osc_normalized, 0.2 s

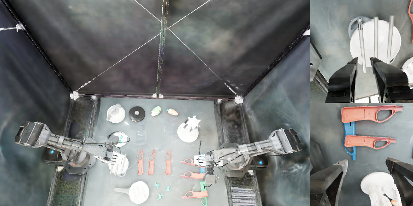R -38 -252 131, -1 4 -100, 5 100 4, 63. L -37 256 112, -2 -4 -100, -24 -97 5, 20. Camera -206 45 1264, 42 -2 -91, 2 -100 3

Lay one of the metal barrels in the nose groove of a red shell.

[-0.003, -0.005, -0.011, -0.042, -0.007, 0.028, -1.00, -0.003, 0.006, -0.018, 0.032, -0.015, 0.040, 0.37]
